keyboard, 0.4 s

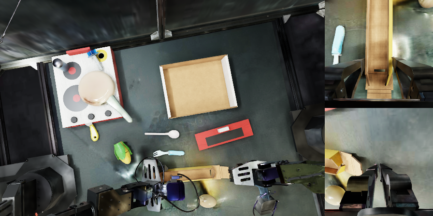R 248 754 -155, -25 95 -18, 96 26 8, 0. L 16 750 -176, 50 87 5, 10 0 -100, 43. Camera 767, 0 100 7, 100 0 0

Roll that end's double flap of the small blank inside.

R> a2 r1 L> d1 f2 s1 z15
